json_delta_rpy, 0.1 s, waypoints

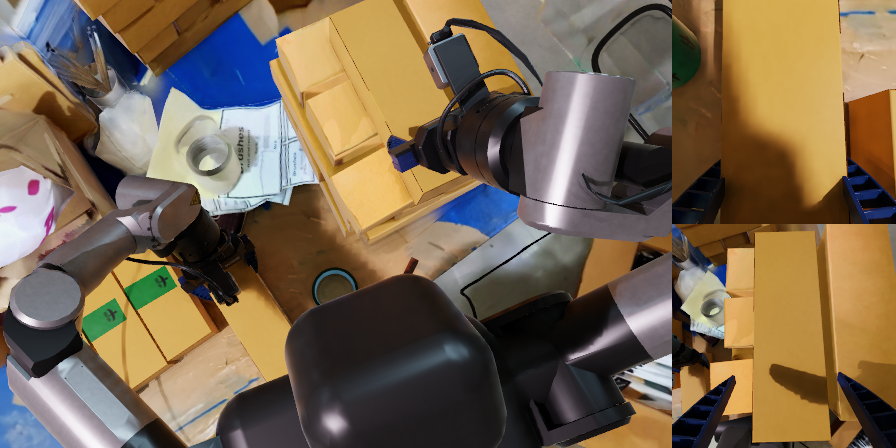R 307 -211 473, 51 4 -86, 7 -100 0, 102. L 284 145 46, -45 -10 -88, -23 97 0, 85. Camera 107 1 1145, 19 -7 -98, -37 -93 0

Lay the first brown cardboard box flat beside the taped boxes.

{"right": {"position": {"x": 0.1, "y": 0.8, "z": -0.7}, "rotation": {"roll": -0.3, "pitch": 0.0, "yaw": 0.2}, "grip": 1.00}, "left": {"position": {"x": -0.2, "y": -0.3, "z": 0.0}, "rotation": {"roll": 0.2, "pitch": 0.3, "yaw": -0.1}, "grip": 1.00}}
